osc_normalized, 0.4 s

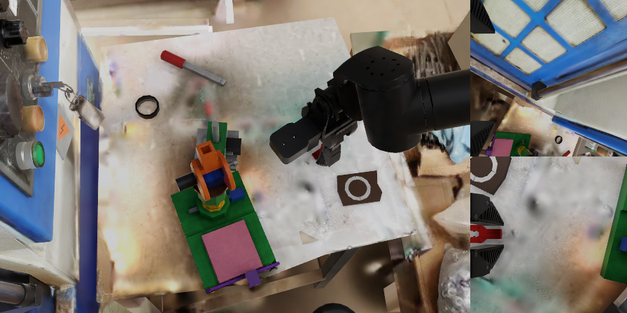R 350 -370 16, 0 0 -100, 98 -18 0, 26. L 265 234 528, 54 -9 -84, -16 -99 0, 108. Camera 169 35 1039, 26 -26 -93, -71 -71 0

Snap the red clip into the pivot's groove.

[0.000, 0.001, -0.002, 0.000, 0.000, 0.000, 0.54, 0.000, 0.000, 0.000, 0.000, 0.000, 0.000, -1.00]
